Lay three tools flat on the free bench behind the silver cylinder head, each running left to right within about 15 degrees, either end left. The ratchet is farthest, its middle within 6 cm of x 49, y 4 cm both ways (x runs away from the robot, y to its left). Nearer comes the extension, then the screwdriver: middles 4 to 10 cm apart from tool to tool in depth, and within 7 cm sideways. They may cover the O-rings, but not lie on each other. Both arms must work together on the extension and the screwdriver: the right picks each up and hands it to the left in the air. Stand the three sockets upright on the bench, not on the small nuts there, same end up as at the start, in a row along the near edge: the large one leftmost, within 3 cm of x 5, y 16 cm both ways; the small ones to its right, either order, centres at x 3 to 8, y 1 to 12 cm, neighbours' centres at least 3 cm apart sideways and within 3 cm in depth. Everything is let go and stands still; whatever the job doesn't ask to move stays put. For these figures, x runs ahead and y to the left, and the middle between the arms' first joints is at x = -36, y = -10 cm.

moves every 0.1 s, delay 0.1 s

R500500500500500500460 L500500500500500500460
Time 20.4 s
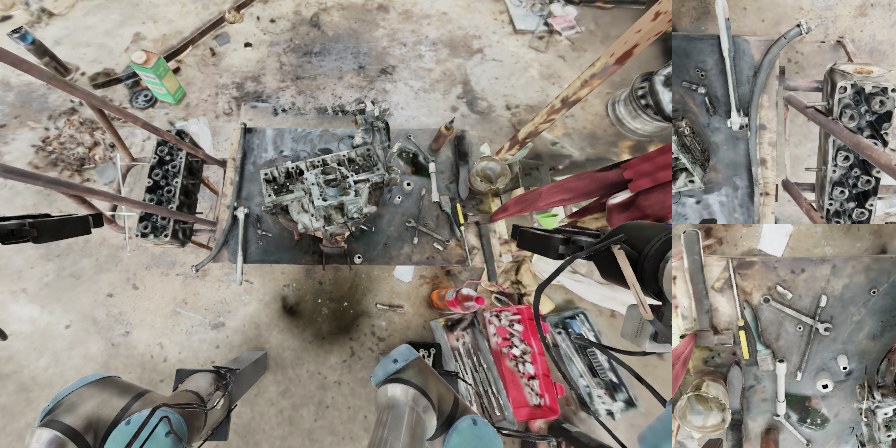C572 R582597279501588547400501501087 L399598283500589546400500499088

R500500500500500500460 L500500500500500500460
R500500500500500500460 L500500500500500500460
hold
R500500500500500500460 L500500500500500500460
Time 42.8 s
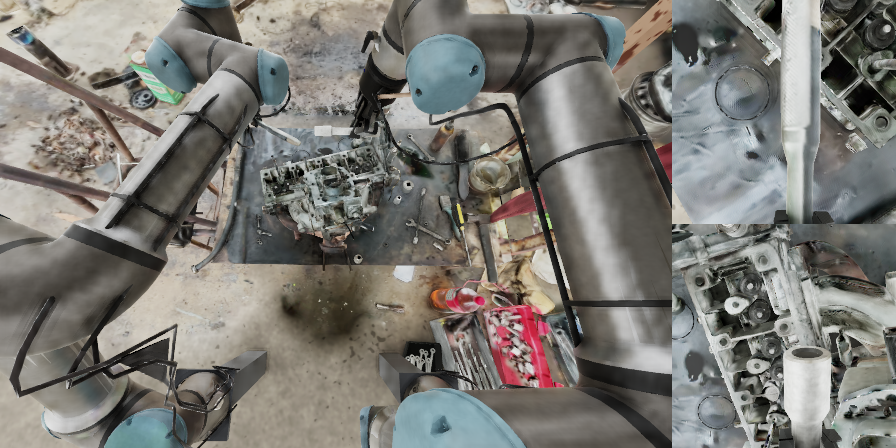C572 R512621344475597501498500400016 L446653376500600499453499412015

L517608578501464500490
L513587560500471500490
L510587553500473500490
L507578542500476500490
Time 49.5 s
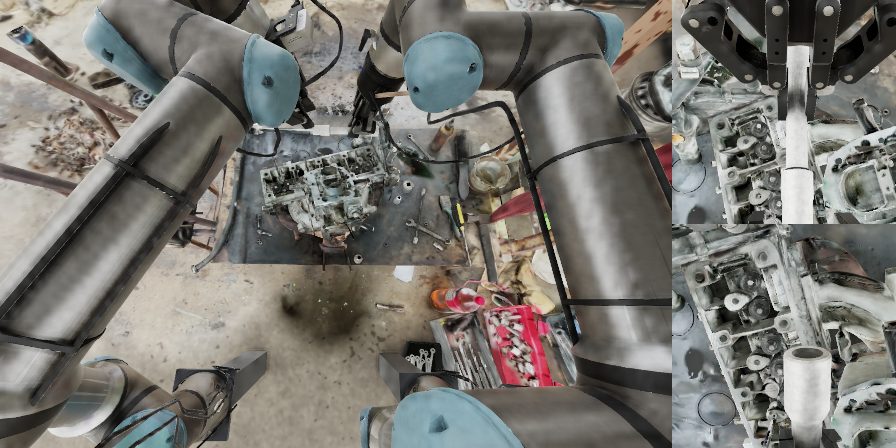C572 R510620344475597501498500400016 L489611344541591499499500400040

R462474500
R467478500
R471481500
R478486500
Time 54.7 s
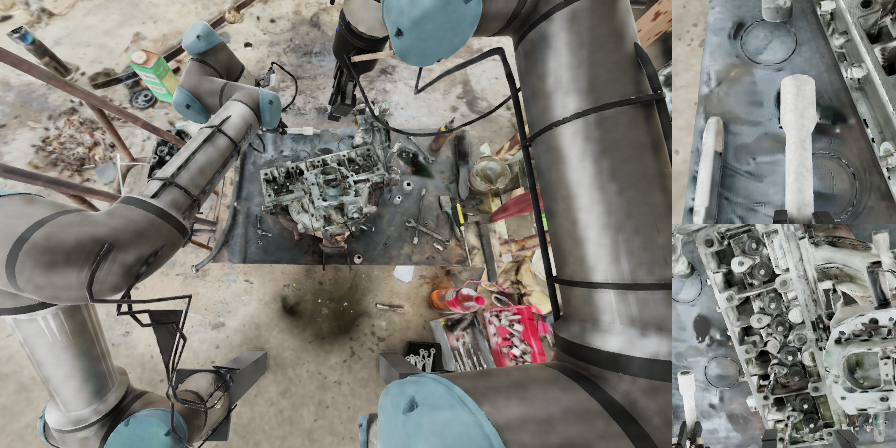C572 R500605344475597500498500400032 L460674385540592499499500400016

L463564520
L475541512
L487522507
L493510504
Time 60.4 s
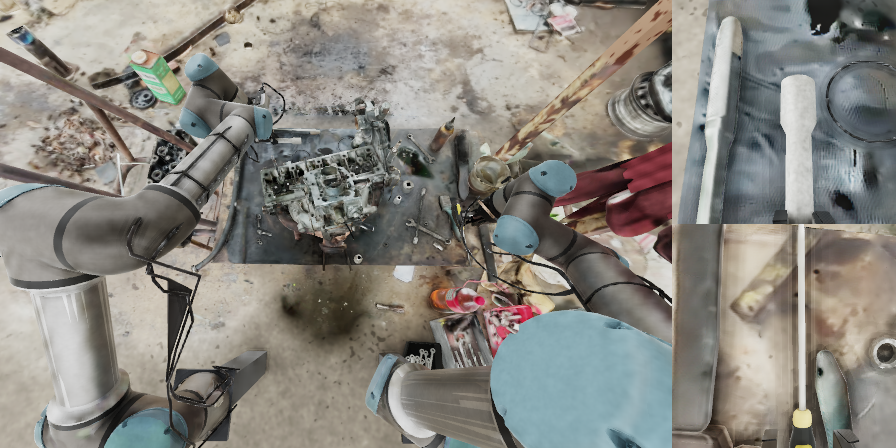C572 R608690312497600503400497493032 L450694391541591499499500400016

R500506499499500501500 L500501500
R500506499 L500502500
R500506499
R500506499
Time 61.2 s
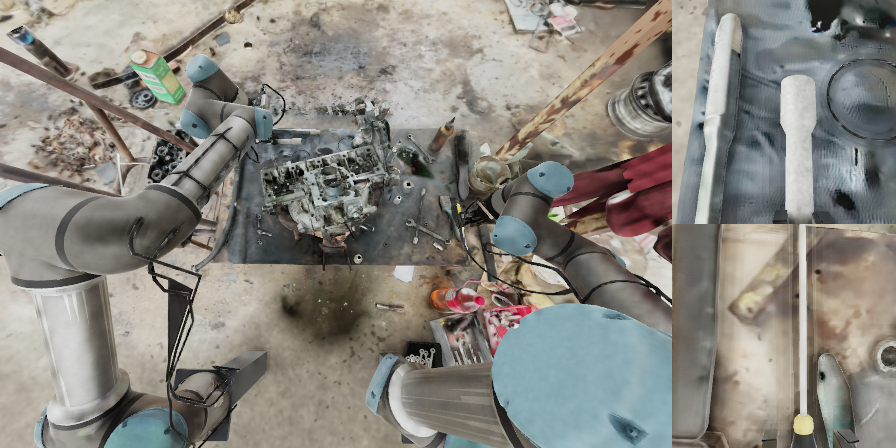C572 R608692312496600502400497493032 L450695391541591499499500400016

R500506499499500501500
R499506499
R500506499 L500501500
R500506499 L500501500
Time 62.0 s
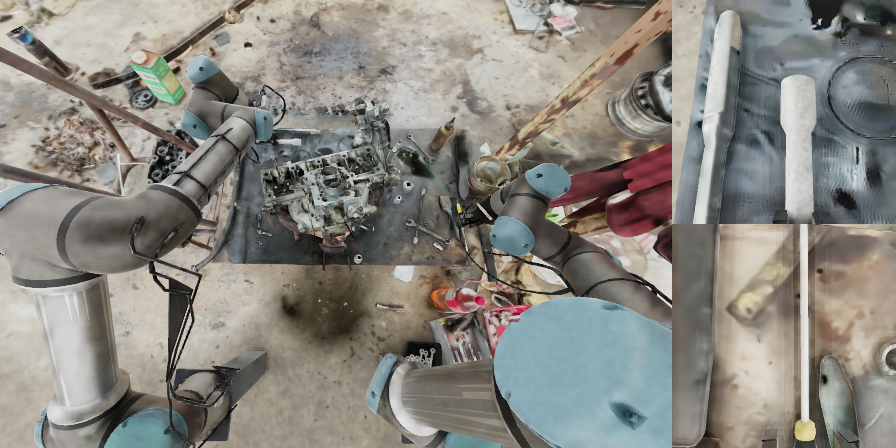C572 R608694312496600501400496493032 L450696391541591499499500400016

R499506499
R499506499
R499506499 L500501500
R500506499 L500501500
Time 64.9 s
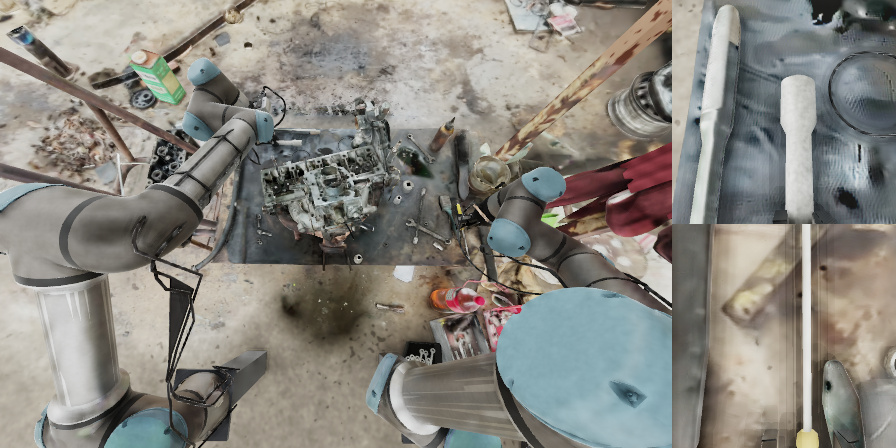C572 R608697312495600502400495493032 L450697391541591499499500400016

R500500500500500501467 L500499500500500500514
R500500500500500501467 L500499500500500500514
L500499500500500500514
R500500500 L500500500500500500514
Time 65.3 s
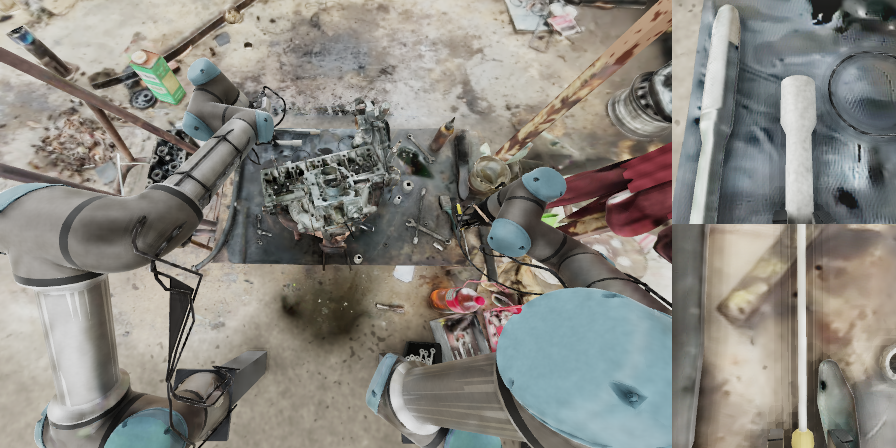C572 R607697312494600502400494493022 L450697391541591499499500400023

R500500500500500500508
R500499500500500500508
R500499500500500500508
R500493500500500500482 L500493500
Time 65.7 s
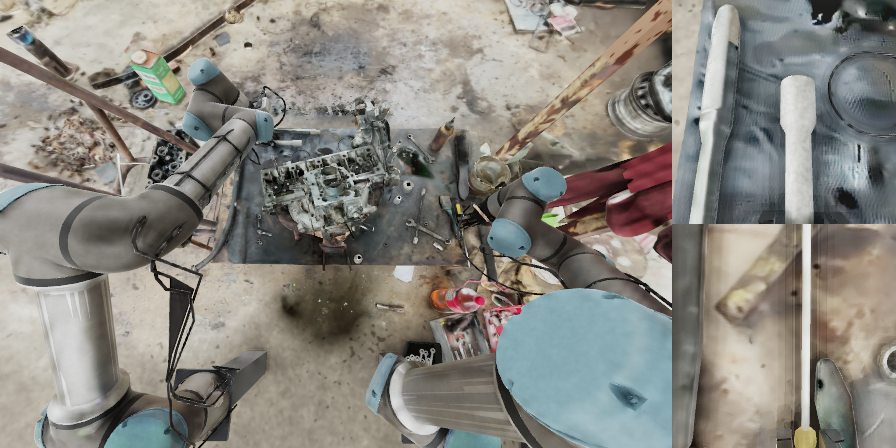C572 R607697312494600502400494493018 L450697391541591499499500400030

R500487500500500500482 L500487500
R497472502500495500473 L501471499
R495458504500490499474 L502457498
R482445508501483499482 L508443491500500500514
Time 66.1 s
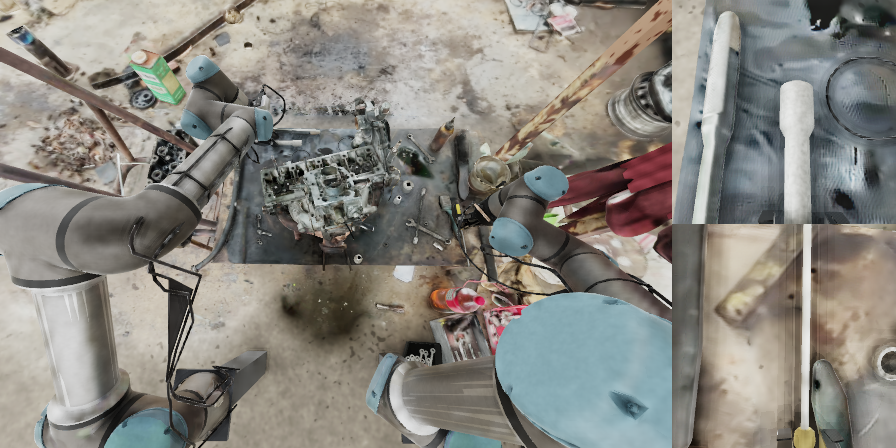C572 R606694312493600501401494492018 L449694390541591499499500400030

R471435512501477499482 L514432484500500500514
R458432516501472499482 L521429476500500500514
R449432519501469499490 L525429470500500500514
R441434521501468498490 L528432466500500500507
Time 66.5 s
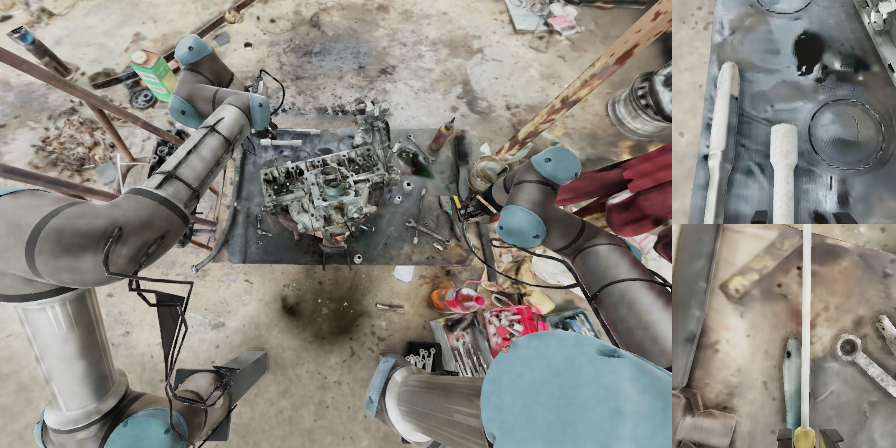C572 R600681314494600501403494475018 L452679387541591499499500400041

R453450517500475498490 L522450473
R450452517500475498490 L523452472
R447453519501475499490 L525453470
R441451521501472499490 L528449467
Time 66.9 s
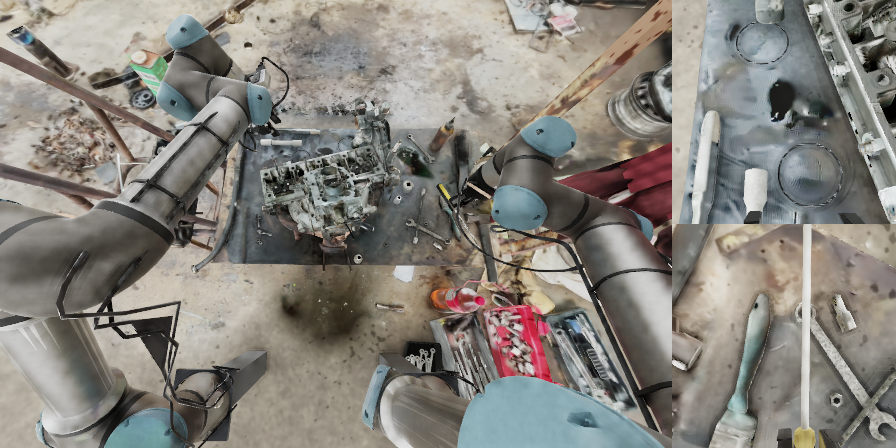C572 R587668319495600499412495453018 L458665380541591499499500400044

R435448523501470499490 L530446464
R432447525501468499490 L532444462
R447458519501476499490 L524457470
R446458519501475499490 L525457470500500499500
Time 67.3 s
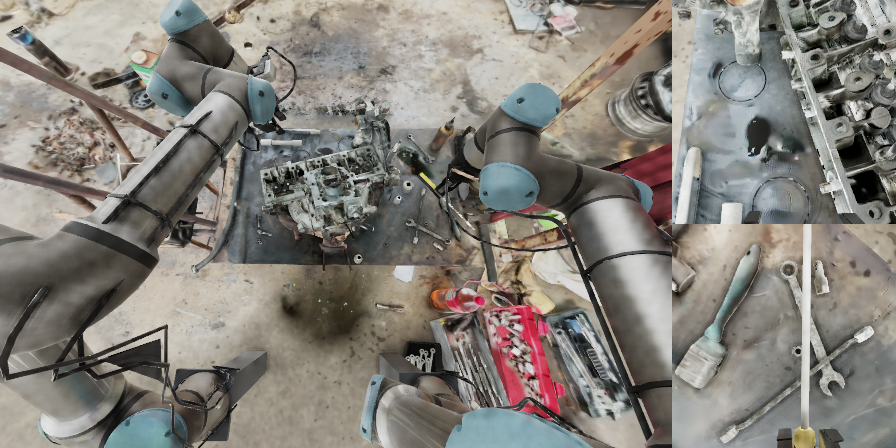C572 R572656324495600499426496433018 L465652372541591499499500400044

R444459520501475499490 L526456469500500498500
R438456522501472499490 L528452466500500497500
R433453524501470499490 L531448463500500496500
R430451525501468499490 L532446461499500496500
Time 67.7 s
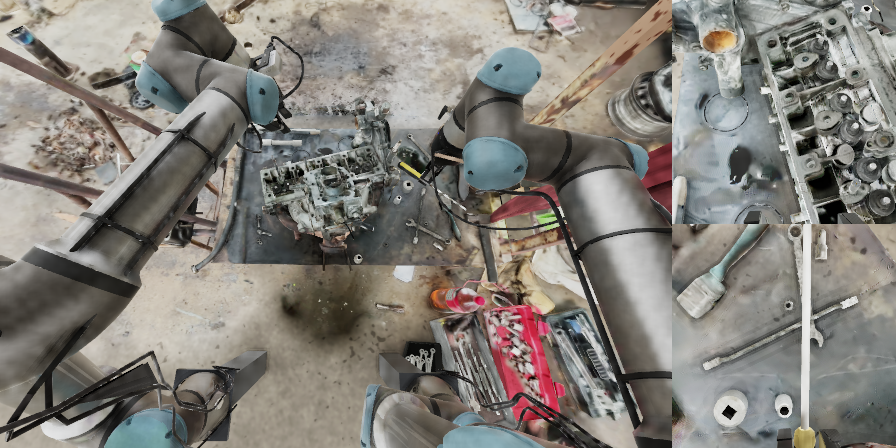C572 R559647329496600499441497419018 L471641365542591500499500400044

R428450525501467499490 L533445460499500496500
R445461519501475499490 L526458469
R445460519501475499490 L526458469
R443459520501474499490 L526457469500500497500
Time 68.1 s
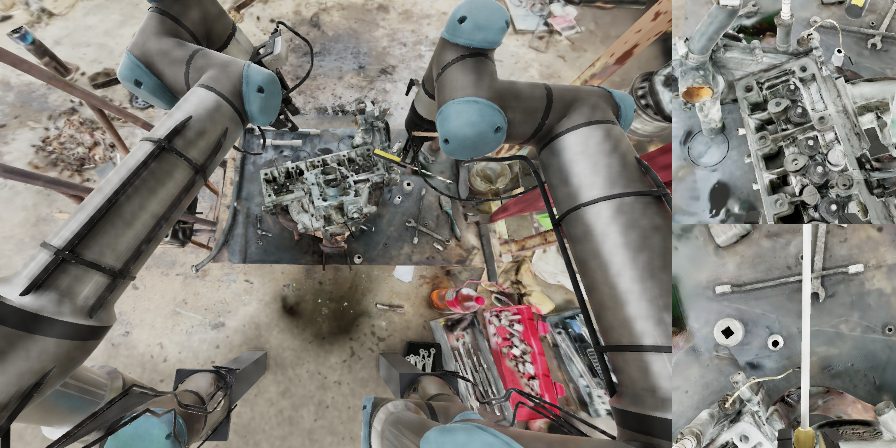C572 R543636335497600499464498407018 L479629356545589499499500400044

R443459521501474500490 L526456469
R443459521501474500490 L526456469
R451465517501478500490 L522462473500500497500
R459470514501482500490 L519468477
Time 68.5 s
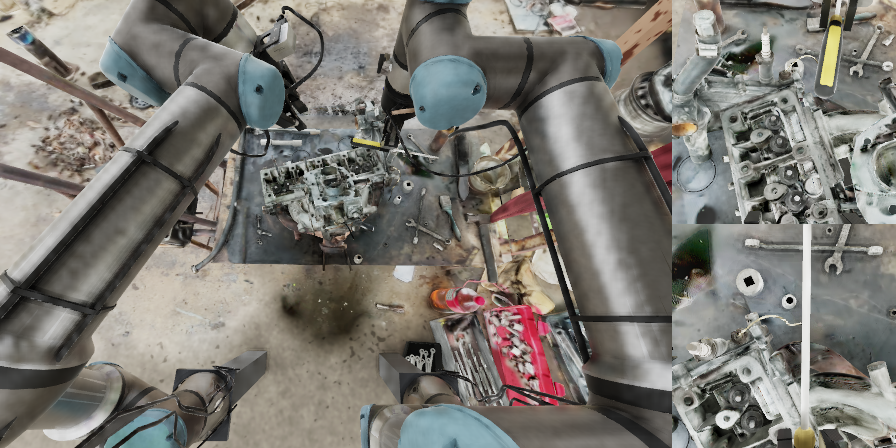C572 R529627340498600499484498401018 L485618349547588499498500400044

R470478510501487500490 L514477484
R479484507501491500490 L510484488
R488489504500494500490 L506490493
R493493502500497500490 L504494496
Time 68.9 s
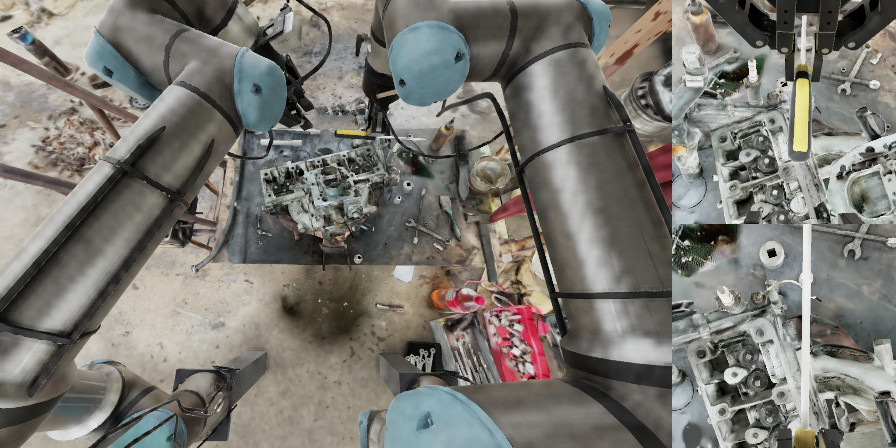C572 R521621343498600499496499400018 L488612345548588499498500400044

R497495501 L502496498
R498497501 L502498499
R499498500
R500498500
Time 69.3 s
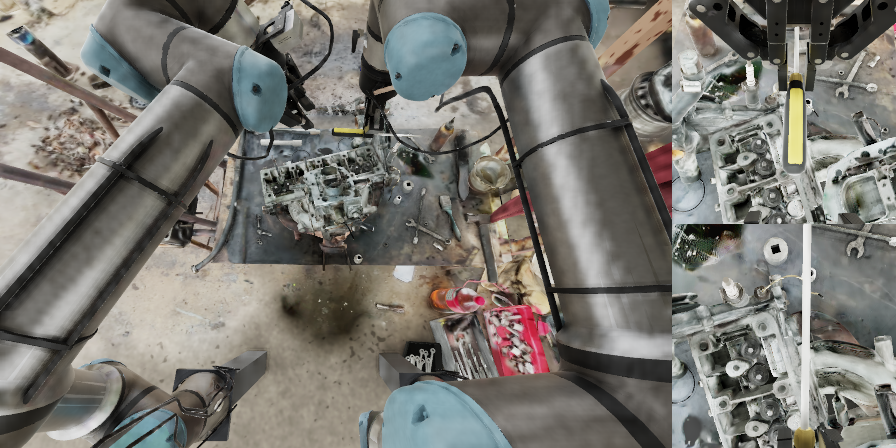C572 R520620344498600499498499400018 L489611344548588499498500400044

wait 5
R496497500
R492494500
R479486500
R466479501
R463477501
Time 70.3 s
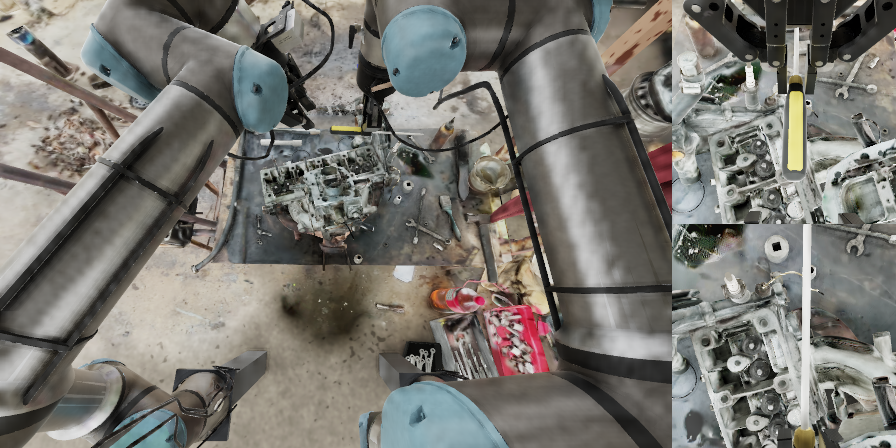C572 R518618344498600499498499400018 L489611344548588499499500400044

R462477501
R467480500
R472484500
R479488500
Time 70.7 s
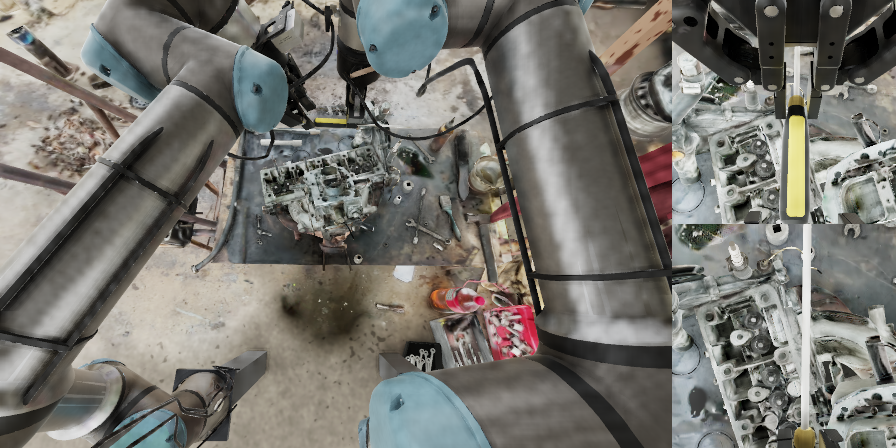C572 R509612344498600499498499400018 L489611344548588499499500400044

R485492500
R490496500
R494498500
R497500501
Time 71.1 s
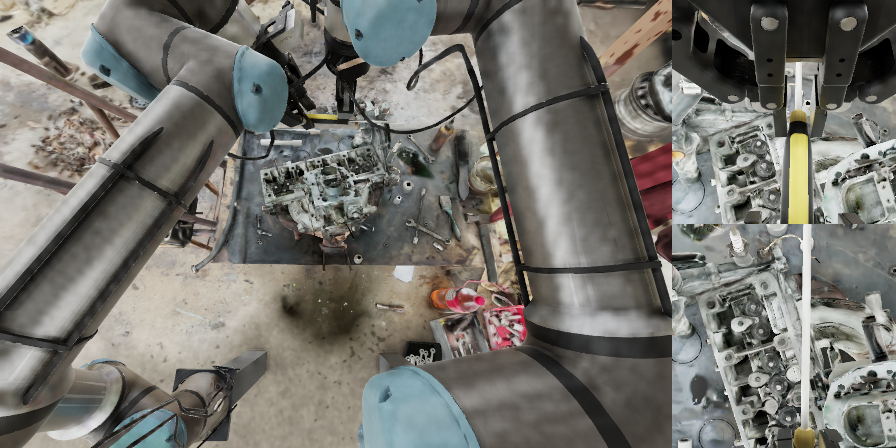C572 R505610344498600499498499400018 L489611344548588499498500400044

R498501501
hold
hold
hold
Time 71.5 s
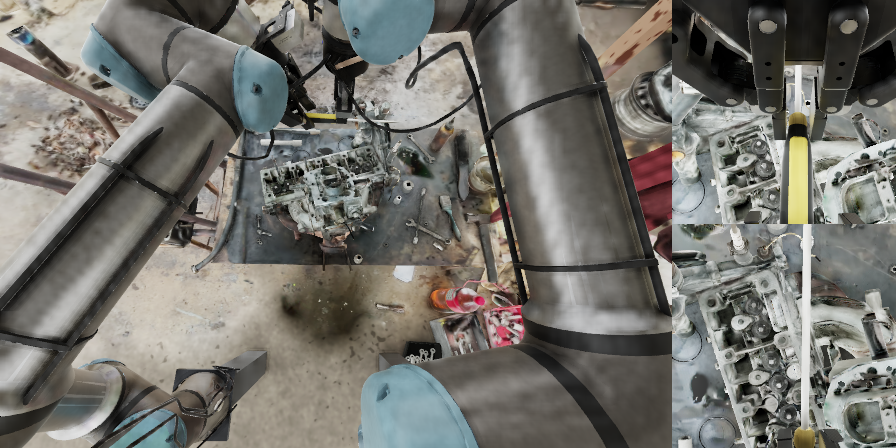C572 R504609344498600499498499400018 L489611344548588499498500400044

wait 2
L500500500500500500460
L500500500500500500460
L500500500500500500460
hold
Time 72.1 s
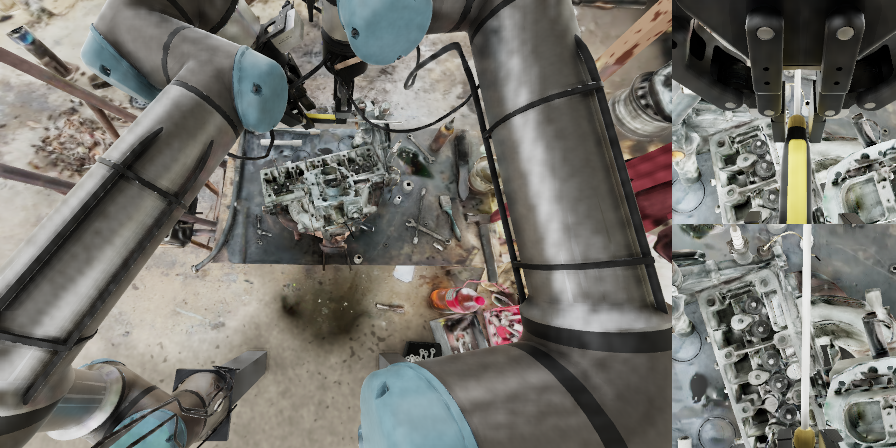C572 R504610344498600499498499400018 L489611344548588499498500400040

L500500500500500500464
L500500500500500500478
L500500499500500500481
L500500499500500500481
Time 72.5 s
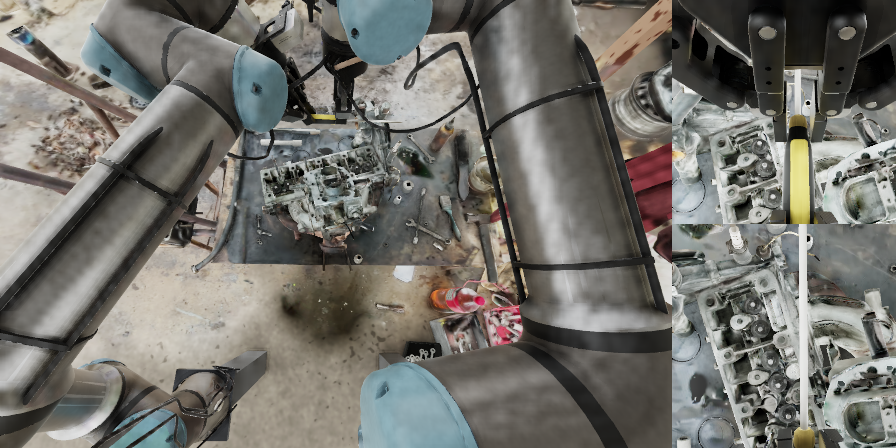C572 R504610344498600499498499400018 L489611344548588499499500400019

R500499500500500500538 L500500499500500500481
R500499500500500500538
R502496500500500500538
R504494500500500500538
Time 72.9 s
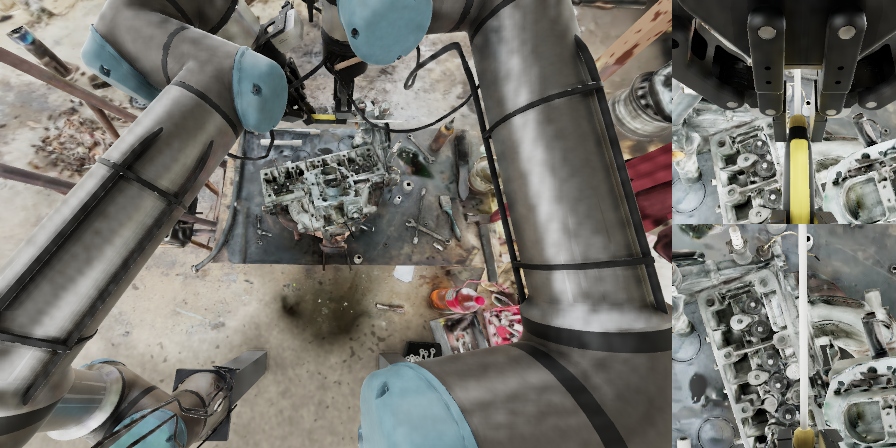C572 R504610344498600499498499400019 L489611344548588500499500400019

R509486500500500500536
R514480499500500500520
R523475499500500500505
R530473499
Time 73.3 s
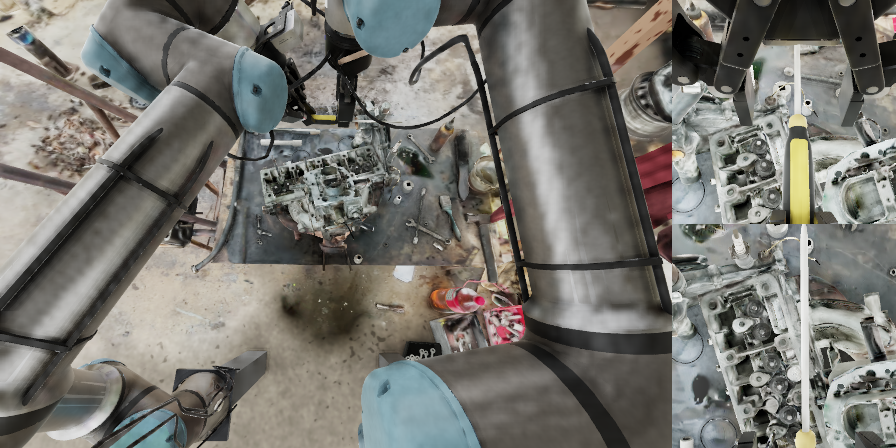C572 R506607344498600499498499400055 L489611344548588499499500400019

R540469498
R548466498
R554464498
R557462498
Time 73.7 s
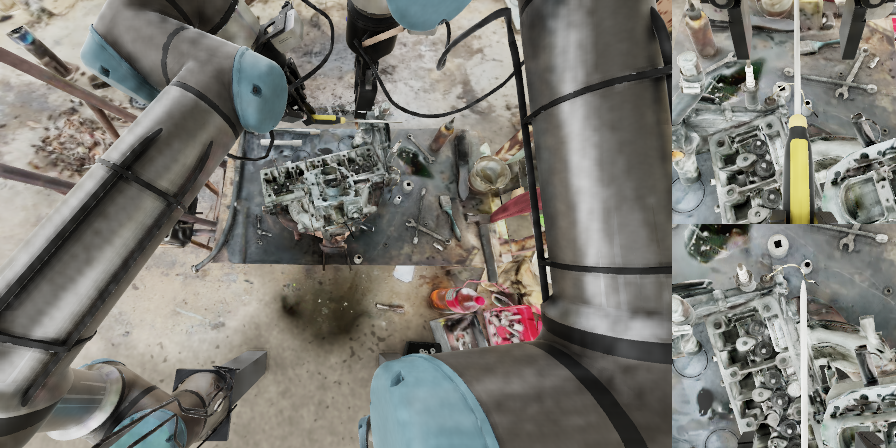C572 R515600344498600499498499400055 L489611344548588499499500400019

R552465497
R547469497
R536476497
R527482498
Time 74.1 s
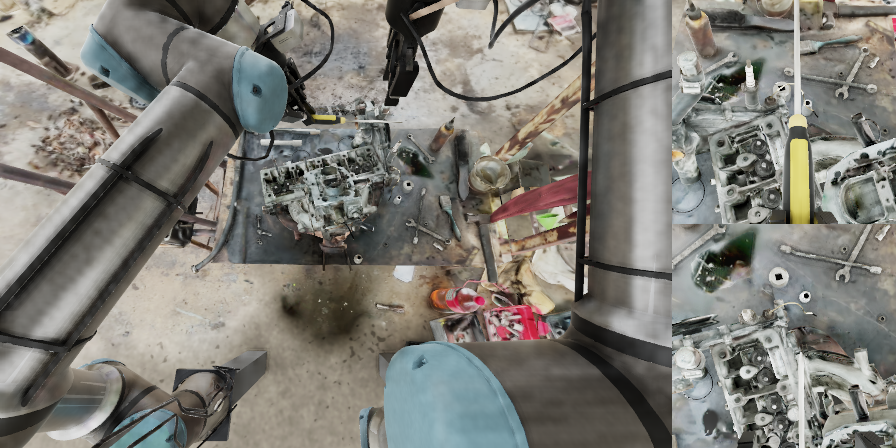C572 R527592344498600499498499400055 L489611344548588499499500400019

R517488498
R510492498
R506495499
R503497499
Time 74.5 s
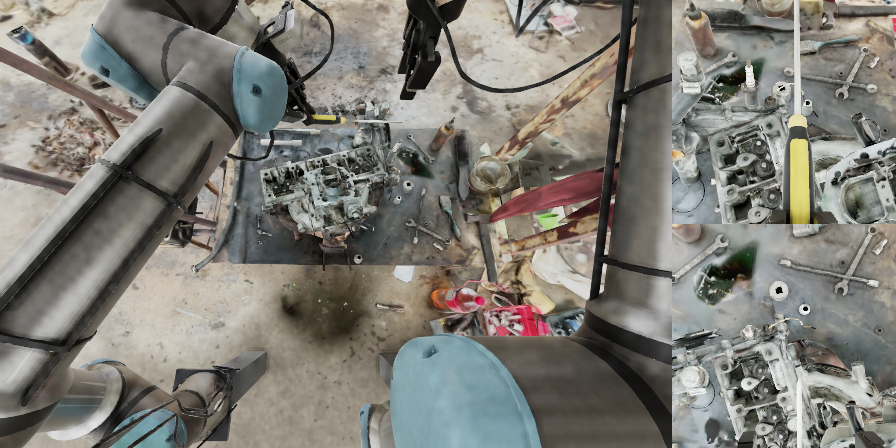C572 R532589344498600499498499400055 L489611344548588499499500400019

R502499499
hold
hold
hold
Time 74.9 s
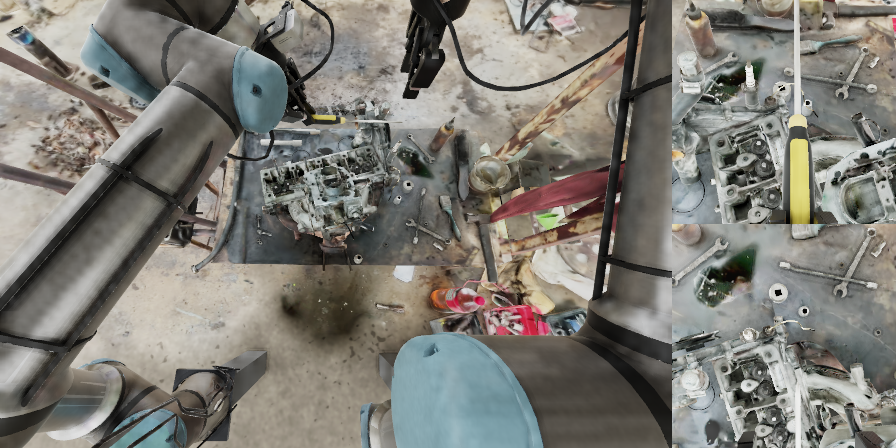C572 R533588344498600499498499400055 L489611344548588499499500400019

hold
L490517514
L462563544500497500490
L419626578500494500490
L423618571499494500490
L437595554499495500490
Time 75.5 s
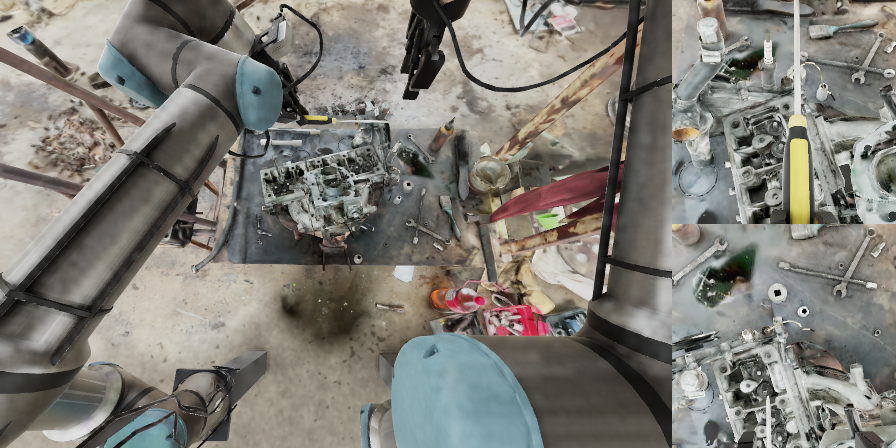C572 R533589344498600499498499400055 L482623353548588501501500400019

L406629557499494500490
L425602541500496500490
L439582531500497500490
L408617532500495500490
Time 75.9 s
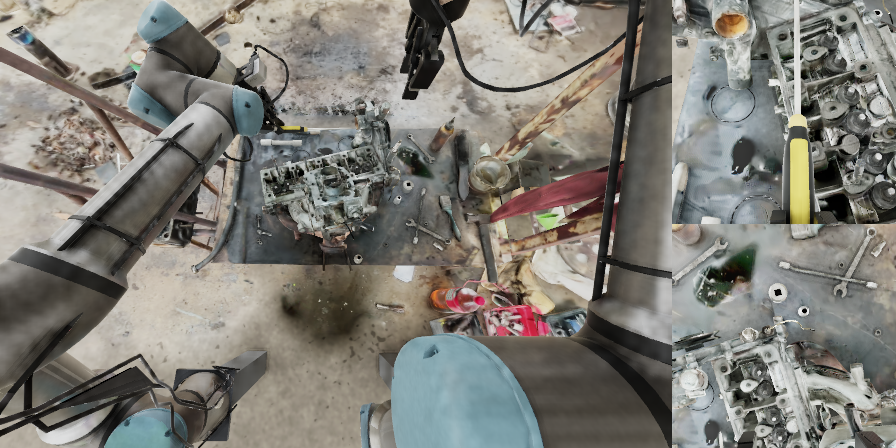C572 R533589344498600499498499400055 L463650367548588502505500400019

L426593522500496500490
L400623520500494500490
L422595512500496500490
L427589506500496500490
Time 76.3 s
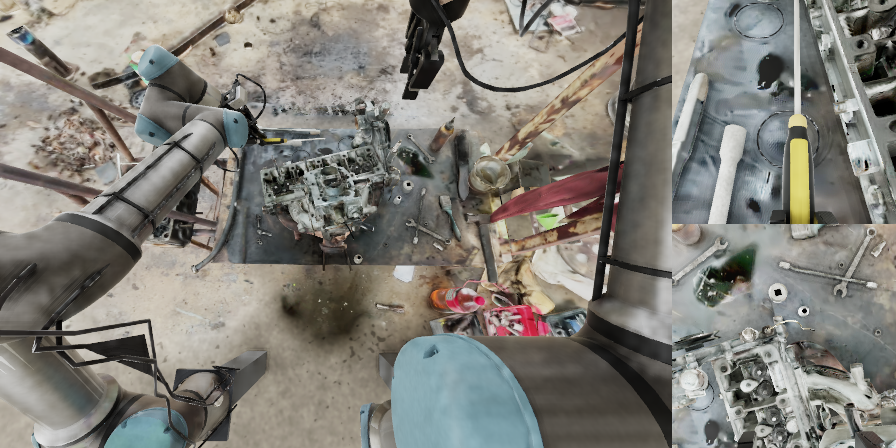C572 R533589344498600499498499400055 L444674374548588504509500400018

L450561502
L468540500
L482523499
L491512499
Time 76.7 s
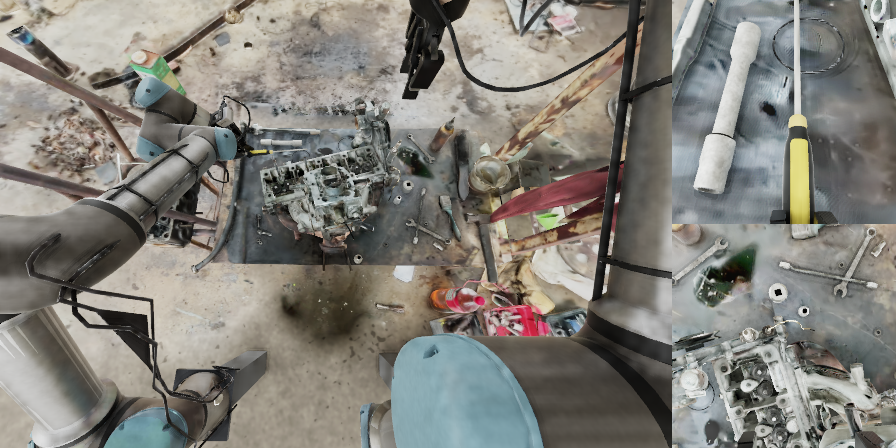C572 R533588344498600499498499400055 L430691375548588506511500401018

L495506499
L498503499
hold
hold
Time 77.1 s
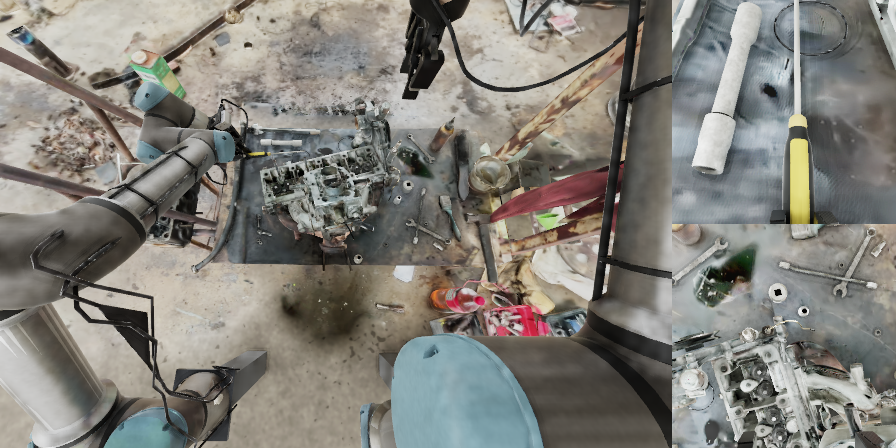C572 R533588344498600499498499400055 L428693375548588506512500401018

L502499500
L502498500
L502498500
L501498500
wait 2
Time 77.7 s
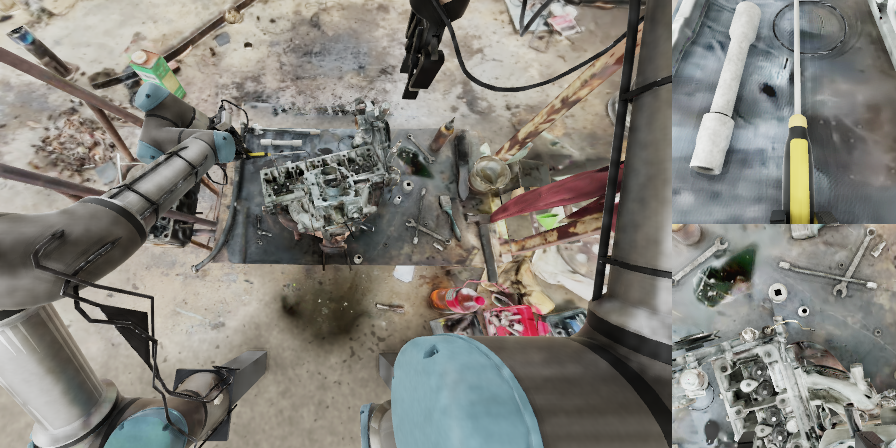C572 R533588344498600499498499400055 L428693375548588506512500401018

hold
hold
hold
R501505503
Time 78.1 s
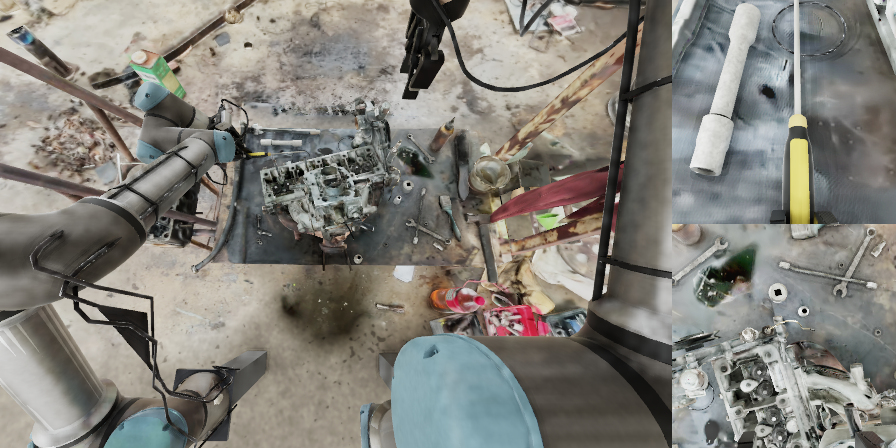C572 R533588344498600499498499400055 L428693375548588506512500401018

R505519510500499501500
R512541521499499503500
R521569531498499506500
R530597538498500509500
R538622540498500511500
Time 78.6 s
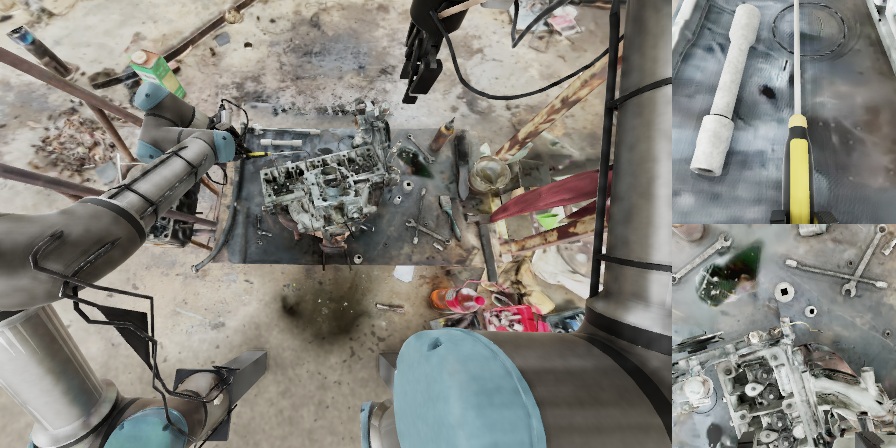C572 R535597348496600499499499400055 L428693375548588506512500401018

R531600530499500509500
R536614525499500510500
R539626516499500512500
R532602510500500509500
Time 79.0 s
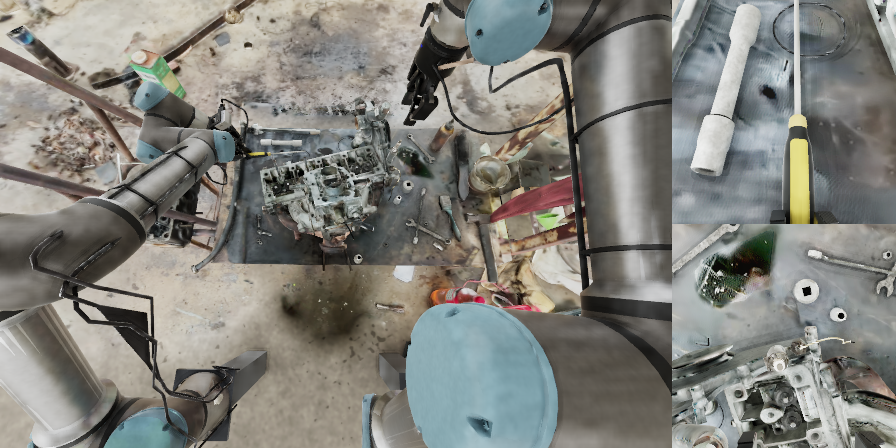C572 R544623356487599497499497400055 L428693375548588506512500401018

R535615502500500511500
R535620492501500511500
R528596491501500509500
R528601483501501510500
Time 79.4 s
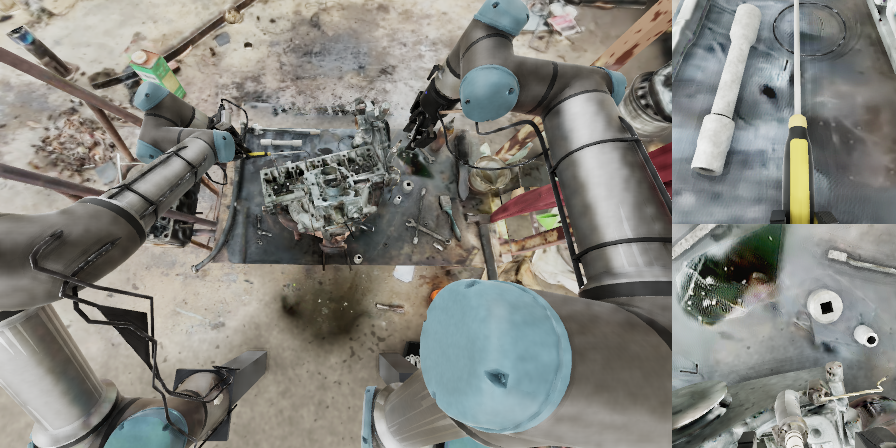C572 R552650358479598497499497400055 L428693375548588506512500401018

R525599476502501510500
R523596470502501510500
R519586469502501509500
R514565473502501507500
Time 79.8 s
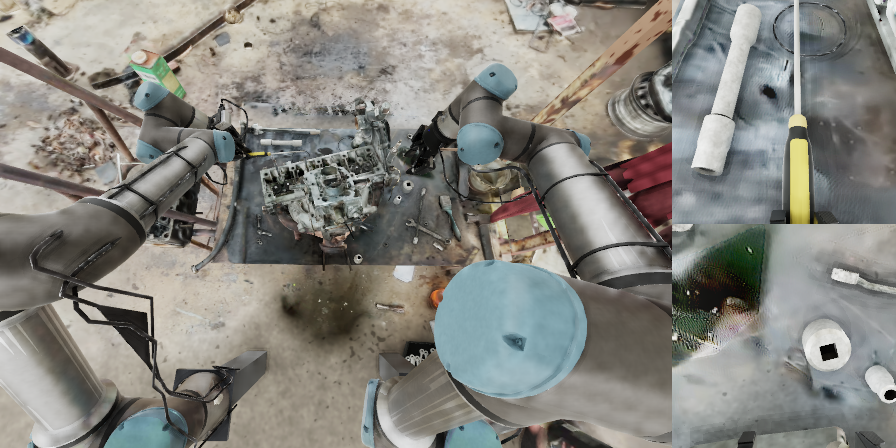C572 R559674353471596499499499400055 L428693375548588506512500401018

R508543481501500505500
R504525488
R502514494
R501507497
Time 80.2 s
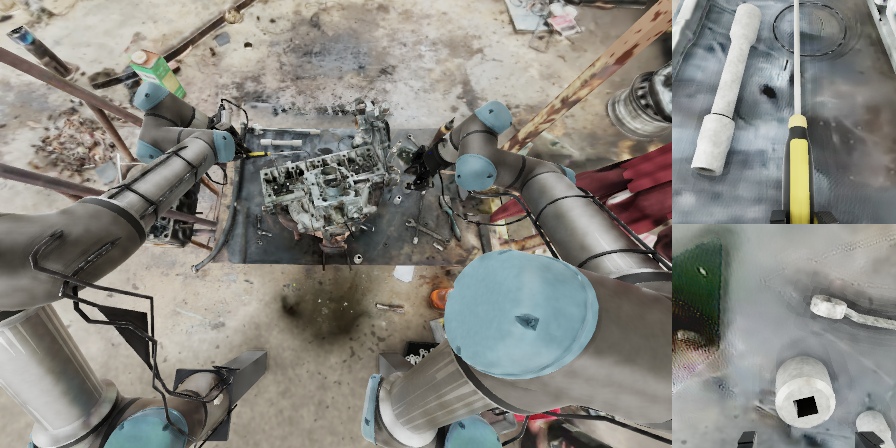C572 R561686348466594500499500400055 L428693375548588506512500401018

R500504498
R500502499
hold
hold
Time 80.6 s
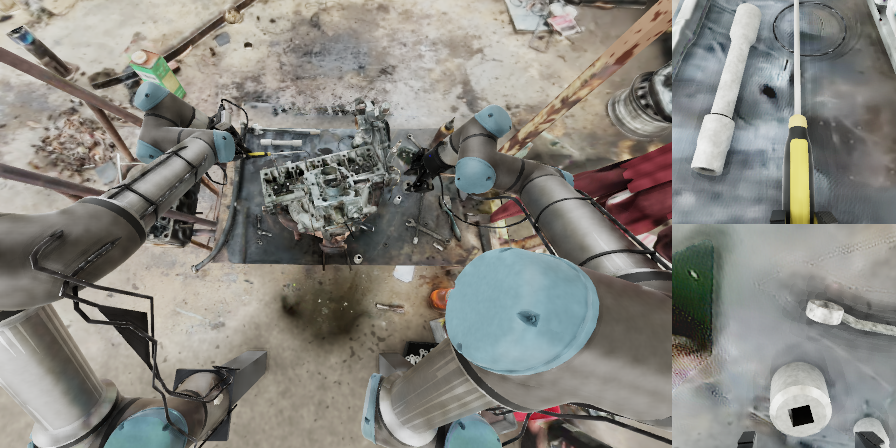C572 R562688347465594500499500400055 L428693375548588506512500401018

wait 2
R500503501 L500502500
R501507501 L500504500
R503512501 L500507500
R504517502 L500509500
R505520501 L500511500
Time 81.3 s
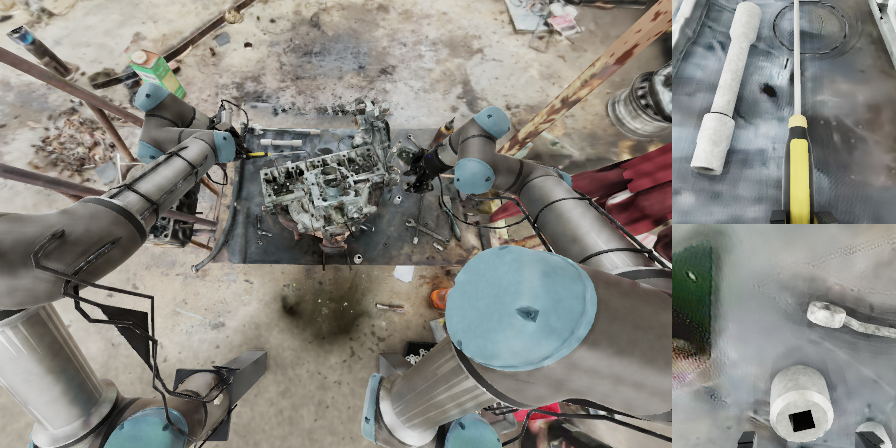C572 R562689347465594500499500400055 L428694375548588506512500401018

R505518500 L500510499
R505516500 L500509499
R504513500 L500507499
R503510500 L500505500
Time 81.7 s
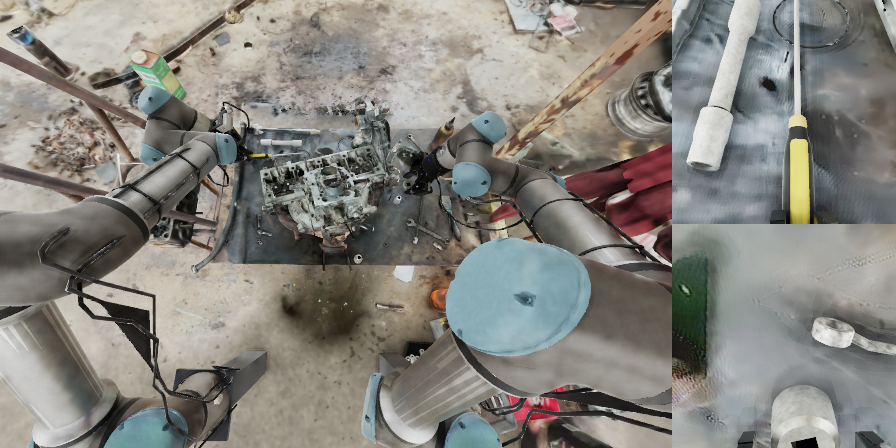C572 R563693347465594500499500400055 L428696375548588506512500401018

R503508500 L500504500
R502505500 L500503500
R502503500 L500502500
R501502500500500500460 L500502500499500500514
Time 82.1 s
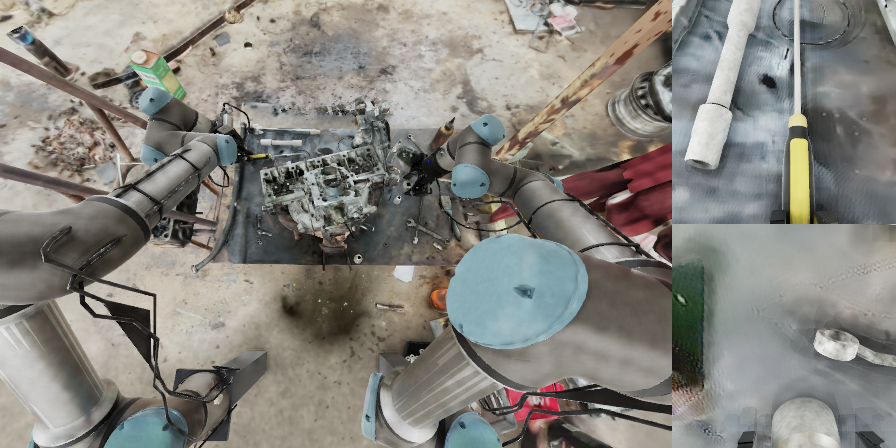C572 R563695347465594500499500400055 L428697375548588506512500401018

R501501499500500500460 L500502499499500500514
R501501499500500500460 L500502499499500500514
R500500499 L500501499500500500514
R498494500500500499460 L500498499500500500514
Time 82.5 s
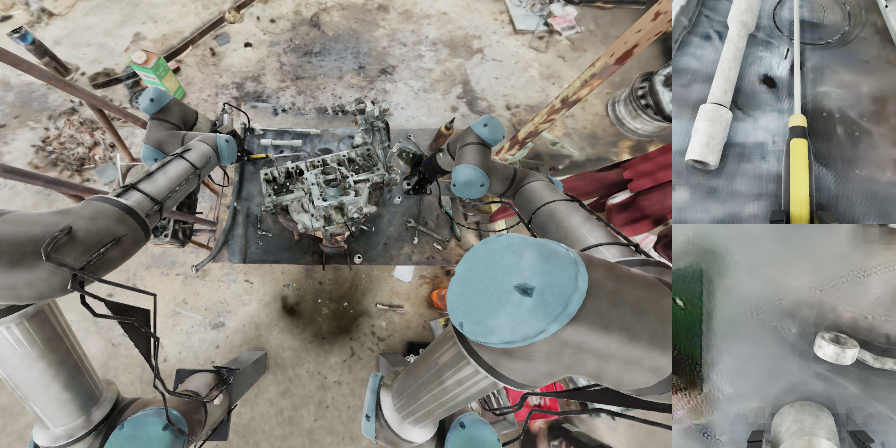C572 R564696347465594500499500400042 L428697375548588506512500401025

R496487500500500500462 L500493500
R492473496500505500462 L500484500
R489459493500509500462 L500476500
R487447480501515500490 L500466500
